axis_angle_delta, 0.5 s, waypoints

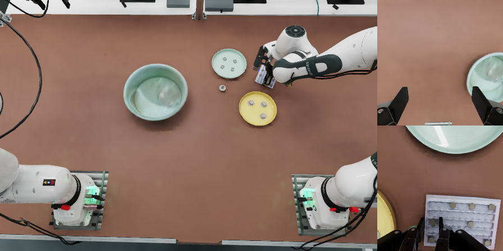R 543 -343 22, -1 0 -100, 92 -38 -1, 28. L 612 523 417, 3 -5 -100, 1 -100 5, 89. Camera -55 37 1038, 33 1 -94, 1 -100 -1

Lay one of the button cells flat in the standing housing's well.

right position: -0.2 -0.1 0.1; rotation: -0.73 -0.36 -0.58 0.2; gripper: 0.0
